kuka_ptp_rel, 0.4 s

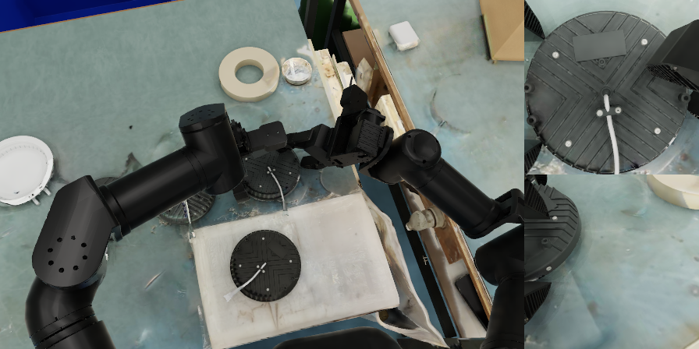R joints 135 -137 -139 -101 -153 19 -69, 517 -104 28, 31 48 -82, -44 -69 -57, 63. L joints 77 164 72 -86 53 62 -45, 499 29 -4, 1 -11 -99, -100 -5 0, 94. Camera 155 54 889, 36 -9 -93, -23 -97 0

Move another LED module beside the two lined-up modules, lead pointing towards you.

R: PTP_REL {A1 0.15, A2 -1.96, A3 0.96, A4 -2.12, A5 1.38, A6 -3.08, A7 -0.87}
R: GRIP(61.2)
L: PTP_REL {A1 -1.60, A2 -3.49, A3 -2.93, A4 -2.55, A5 -3.40, A6 -5.51, A7 -3.14}
